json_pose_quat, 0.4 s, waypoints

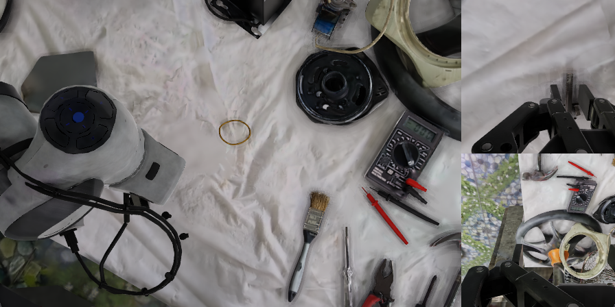R 345 -333 386, 44 0 -90, -1 100 0, 88. L 311 146 23, 0 0 -100, 72 70 0, 26. Camera 250 -46 886, 18 9 -98, 46 -89 0
{"right": {"position": [0.345, -0.333, 0.386], "rotation": [0.228, -0.003, 0.974, 0.000], "gripper": 0.088}, "left": {"position": [0.311, 0.146, 0.023], "rotation": [0.000, -0.389, -0.921, 0.002], "gripper": 0.026}}

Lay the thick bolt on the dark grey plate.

{"left": {"position": [0.309, 0.151, 0.008], "rotation": [0.000, -0.389, -0.921, 0.001]}}
